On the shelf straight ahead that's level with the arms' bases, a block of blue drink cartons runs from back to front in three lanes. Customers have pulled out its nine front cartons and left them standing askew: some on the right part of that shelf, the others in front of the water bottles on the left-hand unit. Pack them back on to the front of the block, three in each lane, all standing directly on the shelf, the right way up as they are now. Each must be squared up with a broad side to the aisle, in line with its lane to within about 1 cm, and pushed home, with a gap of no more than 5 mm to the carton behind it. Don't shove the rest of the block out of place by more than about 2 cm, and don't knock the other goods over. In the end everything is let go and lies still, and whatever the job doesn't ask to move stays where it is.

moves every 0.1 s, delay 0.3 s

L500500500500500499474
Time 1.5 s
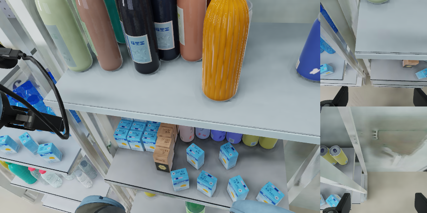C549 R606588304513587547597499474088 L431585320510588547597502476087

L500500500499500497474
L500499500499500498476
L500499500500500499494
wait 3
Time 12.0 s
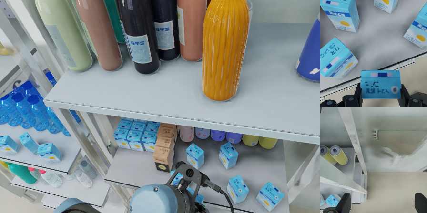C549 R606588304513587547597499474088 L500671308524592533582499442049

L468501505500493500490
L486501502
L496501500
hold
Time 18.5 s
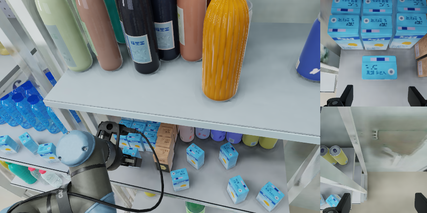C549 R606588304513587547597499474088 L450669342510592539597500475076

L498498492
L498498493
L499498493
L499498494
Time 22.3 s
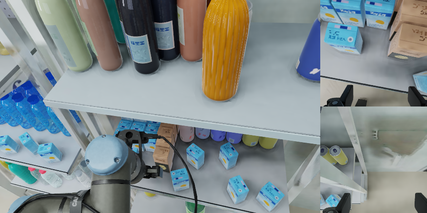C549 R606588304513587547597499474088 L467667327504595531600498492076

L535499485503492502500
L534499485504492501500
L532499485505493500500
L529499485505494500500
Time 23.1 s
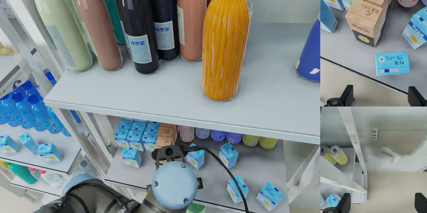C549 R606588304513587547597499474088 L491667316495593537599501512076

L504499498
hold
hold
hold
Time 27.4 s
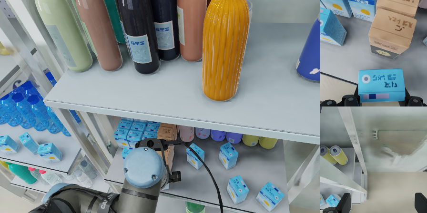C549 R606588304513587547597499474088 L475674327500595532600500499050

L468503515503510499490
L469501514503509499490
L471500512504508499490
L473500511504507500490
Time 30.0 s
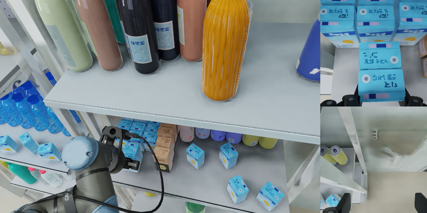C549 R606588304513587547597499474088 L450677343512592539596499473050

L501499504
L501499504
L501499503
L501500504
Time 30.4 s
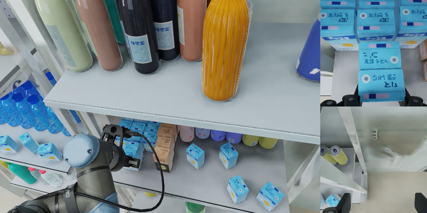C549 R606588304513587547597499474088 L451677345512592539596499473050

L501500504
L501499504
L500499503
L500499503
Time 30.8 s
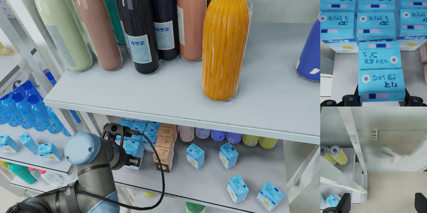C549 R606588304513587547597499474088 L451677346512592539596499473050

L501500502
L501500503
L501501503
L500501504
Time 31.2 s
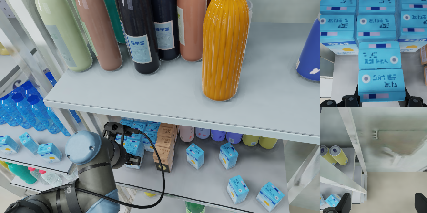C549 R606588304513587547597499474088 L451677347512592539596499473050

L501500503
hold
hold
hold
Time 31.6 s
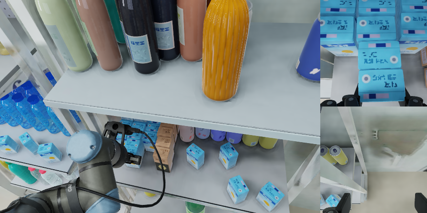C549 R606588304513587547597499474088 L451677348512592539596499473050

hold
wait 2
L500500500500500500514
L500500500500500500513
L500500500500500500513
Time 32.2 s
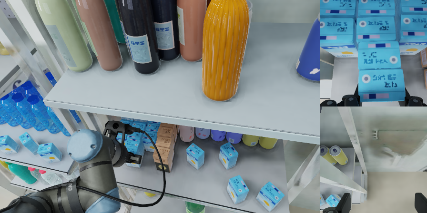C549 R606588304513587547597499474088 L451677348512591539596499473050

L500500500500500500506
L498491493
L496482486
L493470477
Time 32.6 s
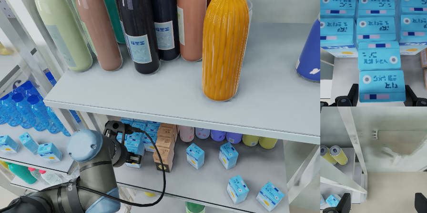C549 R606588304513587547597499474088 L451677348512591539596499473063

L493466473
L495476481
L498489492
hold
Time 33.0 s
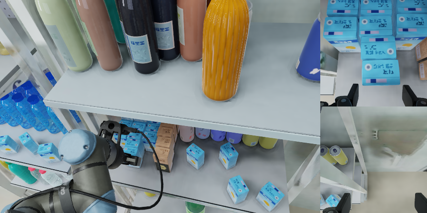C549 R606588304513587547597499474088 L450668341512592539596499473063

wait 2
L510501499501503500500
L536505494502512499500
L571510483504525498500
L595514468505534497500
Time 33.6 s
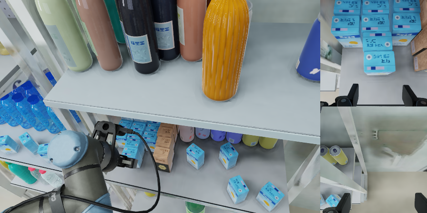C549 R606588304513587547597499474088 L450666339512591539596500472063

L600513455506537496500
L585511451505533496500
L556507461503523497500
L526504479501511499500
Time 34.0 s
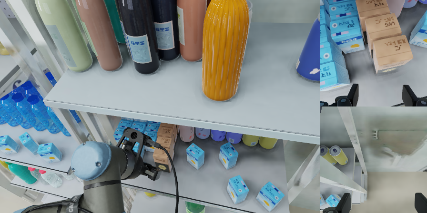C549 R606588304513587547597499474088 L479669331528588537580500440063

L507502494
hold
hold
hold
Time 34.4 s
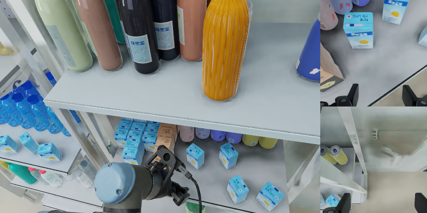C549 R606588304513587547597499474088 L493671321538587533566500425063

hold
L502499505
L508497518499500501500
L518496537
L528500551498500502500
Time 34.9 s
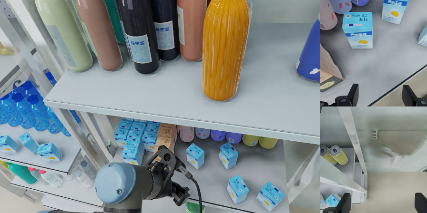C549 R606588304513587547597499474088 L493671321538587533566500425063

L534508555
L534514548499501502500
L526514532
L513508514
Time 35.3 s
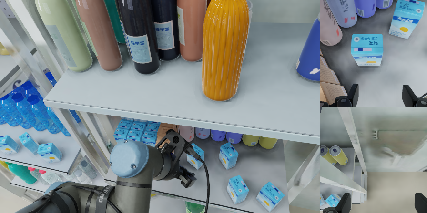C549 R606588304513587547597499474088 L500671334536588532566500425063

L503502504
hold
hold
hold
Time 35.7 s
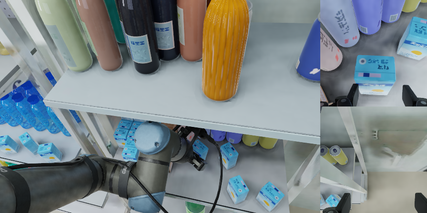C549 R606588304513587547597499474088 L508675345535588531566500425063

L499500501499500500500
L499500501499501501500
L499500502
L499500502499501501500
L498501502
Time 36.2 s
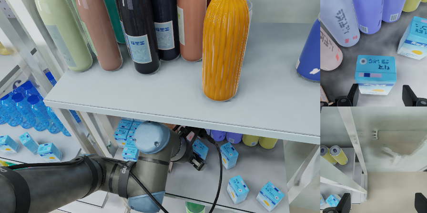C549 R606588304513587547597499474088 L508675345535589530566499424063

L498501502499501501500
L498501502499501501500
L499501502499502502500
hold
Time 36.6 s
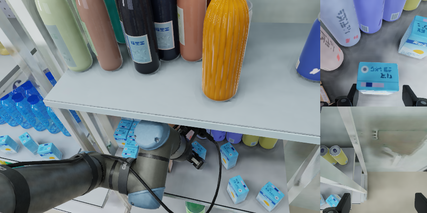C549 R606588304513587547597499474088 L507675346535589529565500424063

hold
hold
hold
hold
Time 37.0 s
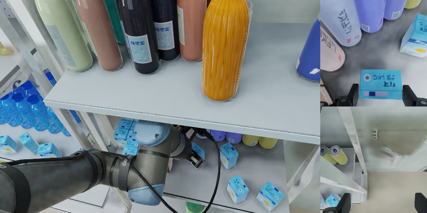C549 R606588304513587547597499474088 L507675347534590528564500423063

L500500499500500500460
L500500499500500500460
L500500500500500500460
L500500500500500500460
L500500499500500500460
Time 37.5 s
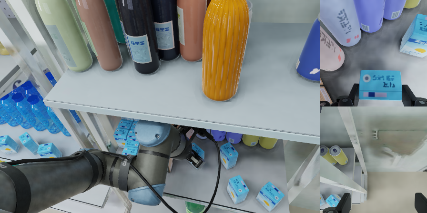C549 R606588304513587547597499474088 L507675347534590527563500423055

L500500499500500500460
L500497499
L500494500
L500495500
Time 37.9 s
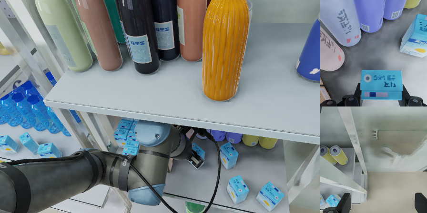C549 R606588304513587547597499474088 L507675346533590528563500423049

L500497501
hold
hold
L496499485
L488499458499499501490
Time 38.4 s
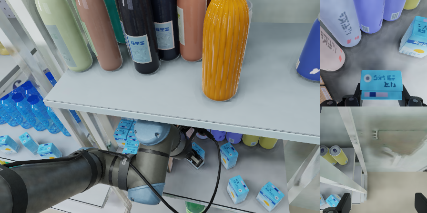C549 R606588304513587547597499474088 L507674346533590527563500423049

L485499447
L490500465
L497500489
hold
hold
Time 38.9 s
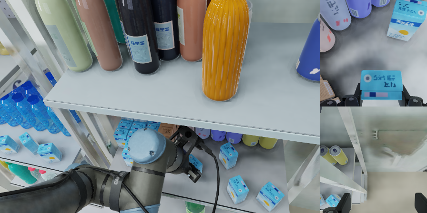C549 R606588304513587547597499474088 L503673334532591527564500423049

hold
L497497499
L489490497500497500490
L478480493500493500490
L469473488500489499490
L464471483501488499490
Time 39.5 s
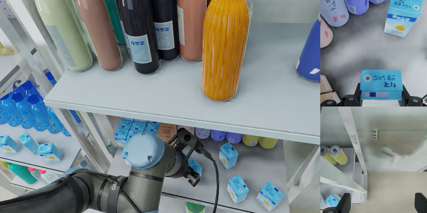C549 R606588304513587547597499474088 L502673332532591527564500423049

L463474479501487499490
L466479476501487500490
L470486477500488500490
L477491481500490500490
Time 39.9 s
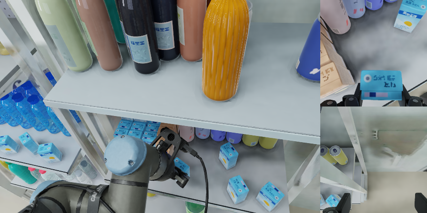C549 R606588304513587547597499474088 L490663326529590532574500433049

L485496488500494499490
L494498494500497499490
L498500498
hold
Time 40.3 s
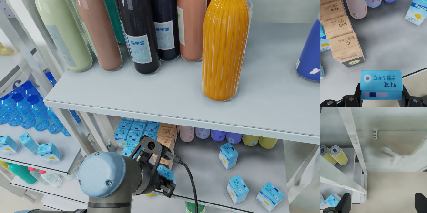C549 R606588304513587547597499474088 L482659319525590535582500443049

hold
hold
hold
L497503505500498500490
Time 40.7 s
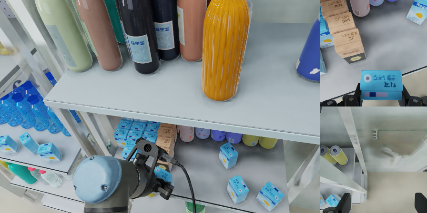C549 R606588304513587547597499474088 L481659318525590536583499444049

L488510517500492500490
L475520532500485501490
L464527540500480501490
L459530538500478500490
L462527530500480500490
L473519518500486500490
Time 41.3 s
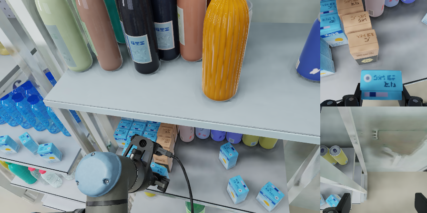C549 R606588304513587547597499474088 L473664328519590539590500457049

L487509508500494500490
L496502502
hold
hold
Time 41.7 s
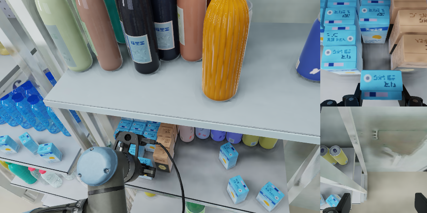C549 R606588304513587547597499474088 L463671335511590542597500475049

hold
L501501501
L501502502
L501503502
L500502502
L500502502500499500490
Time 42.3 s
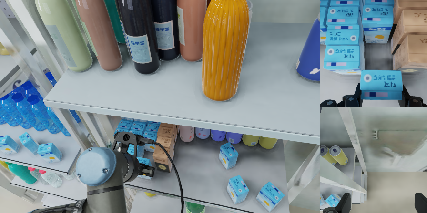C549 R606588304513587547597499474088 L463672336512590542597499475049

L500503501
L501503501
L501502501
L501502501
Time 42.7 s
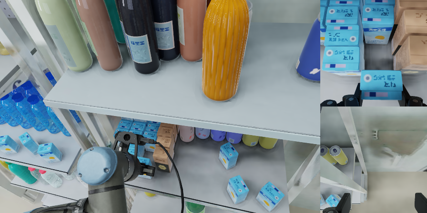C549 R606588304513587547597499474088 L463673336511590542597499475049

L500502501
L500502502500499500490
L500503502
L501503501
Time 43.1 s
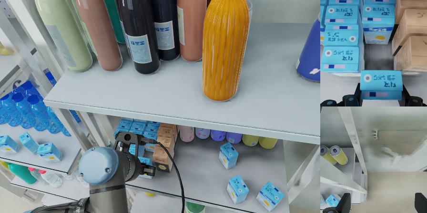C549 R606588304513587547597499474088 L463673337511590542597499475049

L500502501
hold
hold
hold
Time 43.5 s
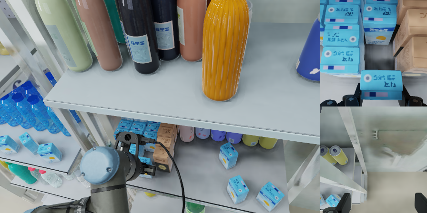C549 R606588304513587547597499474088 L463674337511590542597499476049

hold
L500500500500500501527
L500500500500500501527
L501499500500500500527
L501499501500500500519
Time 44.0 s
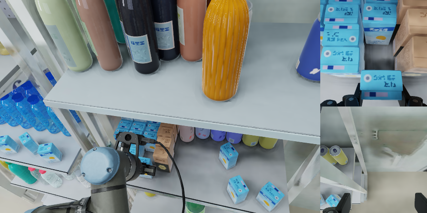C549 R606588304513587547597499474088 L463675337511590542597499476049

L499492494500500500505
L496485487
L493475478
L493473474
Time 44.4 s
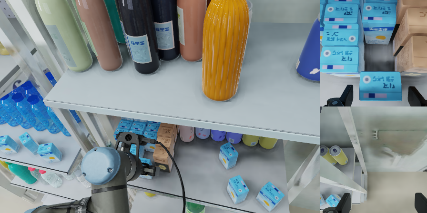C549 R606588304513587547597499474088 L463674337510590542597500476076

L495481481
L498491492
hold
hold
